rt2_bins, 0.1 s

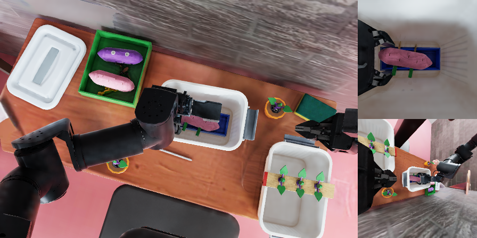R 396 -224 225, -2 74 -67, 100 4 1, 0. L 384 76 18, 1 -13 -99, -100 -8 0, 73. Camera 203 27 1049, 17 5 -99, 27 -96 0

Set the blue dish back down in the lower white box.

0 128 128 128 128 128 128 255 128 128 132 128 128 128 65
